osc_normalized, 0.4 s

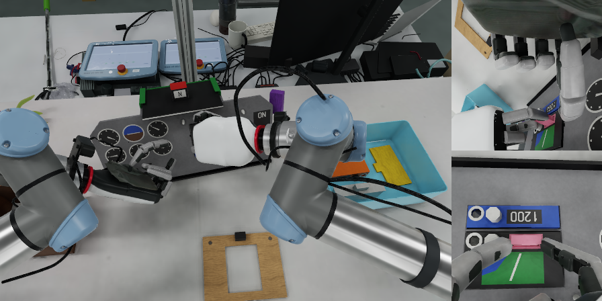R 655 -37 138, 60 14 -79, -20 98 3, 33, tips -7 81 236, -4 135 227, -24 81 150, -42 83 144, -64 89 139. L 620 77 145, 74 -65 -14, -39 -26 -88, 39, tips 5 83 233, 1 144 224, 19 91 151, 38 92 152, 53 88 141. Camera 216 -44 794, 53 -4 -85, -6 -100 1

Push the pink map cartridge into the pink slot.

[0.015, 0.006, -0.004, 0.006, -0.033, 0.000, 1.00, 0.000, 0.000, 0.000, 0.000, 0.000, 0.000, 0.000, 0.000, 0.000, 0.000, 0.000, 0.000, 0.000, 0.000, 0.000, 0.000, 0.000, 0.000, 0.000, 0.000, 0.000, 0.04, 0.000, 0.000, 0.000, 0.000, 0.000, 0.000, 0.000, 0.000, 0.000, 0.000, 0.000, 0.000, 0.000, 0.000, 0.000]
